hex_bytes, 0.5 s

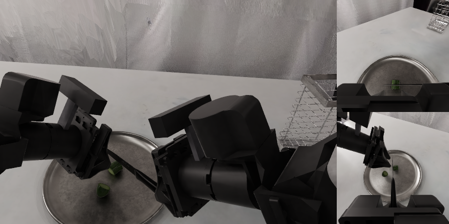R 24 372 248, -58 62 53, 72 8 69, 14. L -106 409 346, 56 57 61, 74 -1 -67, 40. Camera 464, 5 62 78, 100 -8 0

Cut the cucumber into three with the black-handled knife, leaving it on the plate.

800800800800800800FFF8028078027F77F67FD74F
